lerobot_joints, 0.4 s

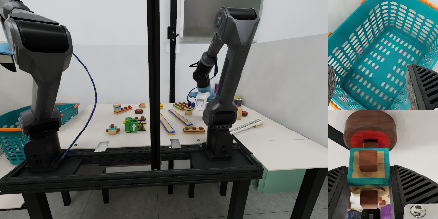R joints 5 76 -29 -53 30 -94, 286 -354 63, 47 -35 -81, 60 80 0, 31. L joints 42 44 -56 -9 59 10, 195 426 279, 61 42 -68, 57 -82 0, 59. Camera -494 -54 318, 95 -8 -31, -9 -100 0
{"right_j1.pos": 5.2, "right_j2.pos": 76.2, "right_j3.pos": -29.2, "right_j4.pos": -53.0, "right_j5.pos": 29.8, "right_j6.pos": -94.5, "right_grip.pos": 32, "left_j1.pos": 42.0, "left_j2.pos": 44.1, "left_j3.pos": -55.7, "left_j4.pos": -9.0, "left_j5.pos": 59.5, "left_j6.pos": 9.9, "left_grip.pos": 61}

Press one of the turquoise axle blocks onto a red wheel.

{"right_j1.pos": 5.8, "right_j2.pos": 76.8, "right_j3.pos": -28.4, "right_j4.pos": -55.7, "right_j5.pos": 29.8, "right_j6.pos": -91.0, "right_grip.pos": 0, "left_j1.pos": 42.0, "left_j2.pos": 44.1, "left_j3.pos": -55.7, "left_j4.pos": -9.0, "left_j5.pos": 59.5, "left_j6.pos": 9.9, "left_grip.pos": 63}
